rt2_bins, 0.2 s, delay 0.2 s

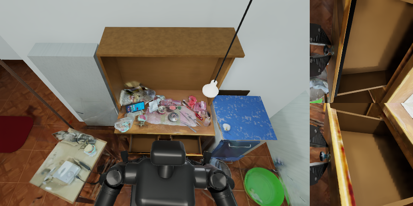R 188 -181 -70, 50 50 -70, 1 -82 -58, 30. L 189 147 -72, 49 -50 -71, 0 -82 58, 20. Camera -128 31 1230, 54 3 -84, 3 -100 -2

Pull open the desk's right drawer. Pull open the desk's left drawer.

0 129 128 151 111 123 136 207 128 128 128 128 128 128 242
